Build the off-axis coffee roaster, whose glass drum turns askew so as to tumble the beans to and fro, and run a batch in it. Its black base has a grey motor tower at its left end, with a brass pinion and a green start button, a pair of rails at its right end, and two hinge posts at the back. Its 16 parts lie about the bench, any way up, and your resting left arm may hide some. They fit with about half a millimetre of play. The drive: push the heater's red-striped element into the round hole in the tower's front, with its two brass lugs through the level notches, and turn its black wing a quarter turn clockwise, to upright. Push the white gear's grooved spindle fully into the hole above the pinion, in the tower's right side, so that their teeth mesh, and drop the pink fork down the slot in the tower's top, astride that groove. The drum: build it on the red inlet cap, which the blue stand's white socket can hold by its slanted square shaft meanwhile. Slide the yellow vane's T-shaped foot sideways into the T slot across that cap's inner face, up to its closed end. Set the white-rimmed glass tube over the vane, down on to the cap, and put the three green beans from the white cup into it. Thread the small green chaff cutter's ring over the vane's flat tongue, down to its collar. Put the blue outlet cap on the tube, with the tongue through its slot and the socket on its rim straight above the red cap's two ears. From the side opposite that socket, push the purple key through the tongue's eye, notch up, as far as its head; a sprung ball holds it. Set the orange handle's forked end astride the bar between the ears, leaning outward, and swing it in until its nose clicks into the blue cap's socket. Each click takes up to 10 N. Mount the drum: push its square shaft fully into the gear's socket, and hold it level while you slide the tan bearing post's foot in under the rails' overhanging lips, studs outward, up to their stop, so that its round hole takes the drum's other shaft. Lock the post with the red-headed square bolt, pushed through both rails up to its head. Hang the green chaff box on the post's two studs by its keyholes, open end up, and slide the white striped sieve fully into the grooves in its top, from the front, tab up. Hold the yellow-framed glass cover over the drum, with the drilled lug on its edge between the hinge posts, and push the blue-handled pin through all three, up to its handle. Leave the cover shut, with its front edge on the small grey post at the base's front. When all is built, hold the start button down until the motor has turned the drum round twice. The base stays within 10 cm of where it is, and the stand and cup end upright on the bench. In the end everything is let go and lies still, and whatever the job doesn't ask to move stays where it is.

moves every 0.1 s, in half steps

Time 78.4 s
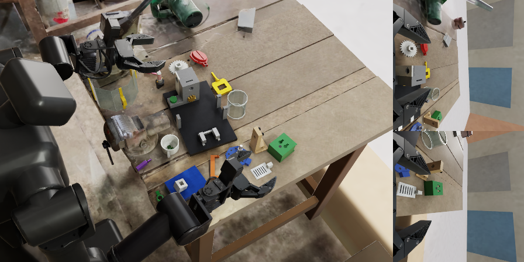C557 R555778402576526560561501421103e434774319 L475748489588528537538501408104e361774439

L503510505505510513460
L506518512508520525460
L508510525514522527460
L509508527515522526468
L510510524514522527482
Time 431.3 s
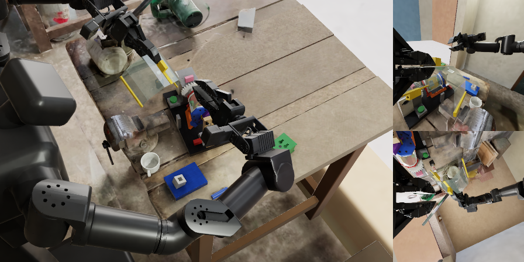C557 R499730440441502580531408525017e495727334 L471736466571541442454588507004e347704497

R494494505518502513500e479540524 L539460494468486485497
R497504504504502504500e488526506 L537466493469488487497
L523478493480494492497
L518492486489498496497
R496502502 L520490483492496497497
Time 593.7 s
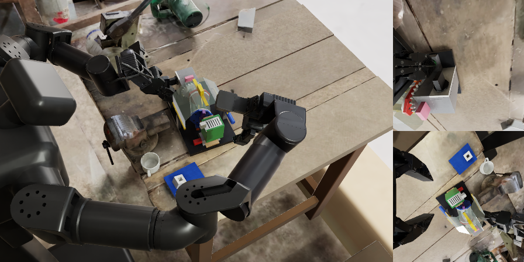C557 R530755420477589539521465591079e501694326 L480795475549586513583449521000e370743487

L497466499
L493438499
L488416499
L481398498502500495540
L476390497504500494540
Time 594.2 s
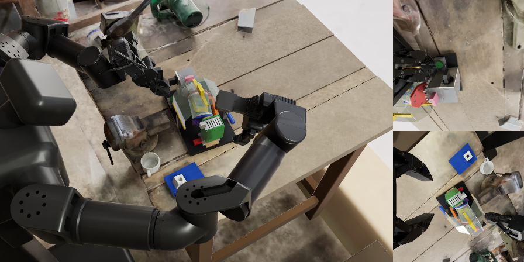C557 R530755420477589539521465591079e501694326 L473781473546588512585453523017e369737490

L474386497504500494540
L471386497504500494533e495438530
L487424502503500492522e497452521
L505460506505502493512
L506484504
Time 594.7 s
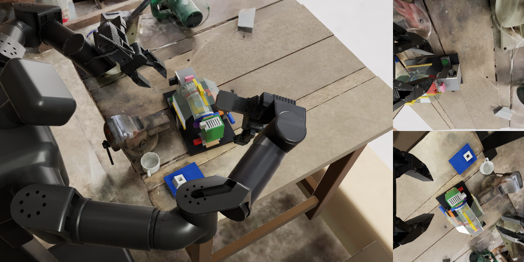C557 R530755420477589539521465591079e501694326 L468766472547588512585452522059e368729494

L506486504
L506486504
L508486503
L508486503
L508486503
L506486504
L506486504
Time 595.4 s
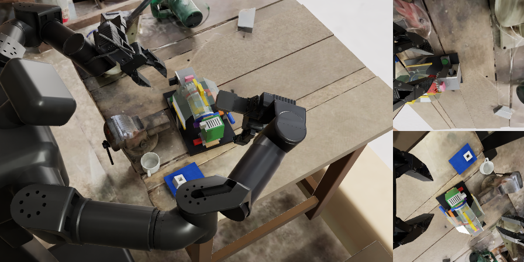C557 R530755420477589539521465591079e501694326 L468765472547587512585451522059e368729494

L505490502
L505490502
L505490502
L504490500
L504492500
L503494501
L503496501
L503496501
L502496499
L502496499
L502496499
L503496501
L503494501
L501496502
L501496502
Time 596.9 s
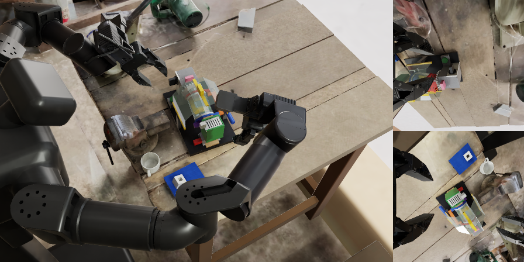C557 R530755420477589539521465591079e501694326 L469764472548587513584450522059e368729495

hold
hold
hold
hold
hold
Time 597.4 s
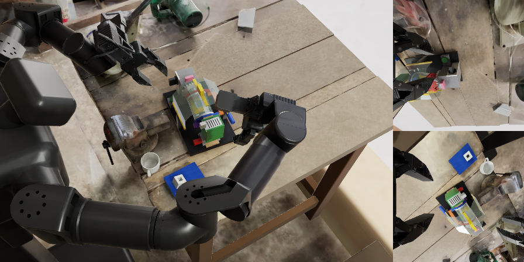C557 R530755420477589539521465591079e501694326 L469764472548587513584450521059e368728495

hold
hold
hold
hold
hold
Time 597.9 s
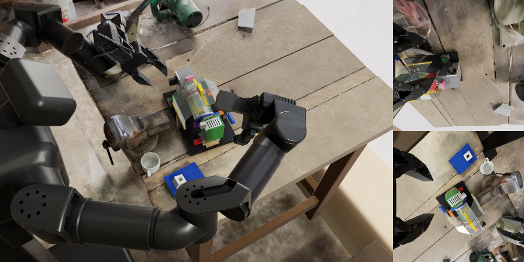C557 R530755420477589539521465591079e501694326 L469764472548587513584450521059e368728495

hold
hold
hold
hold
hold
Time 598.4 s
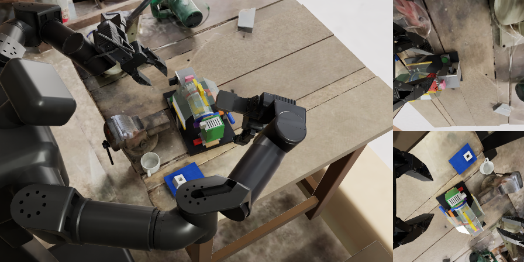C557 R530755420477589539521465591079e501694326 L469764472548587513584450521059e368728495

done
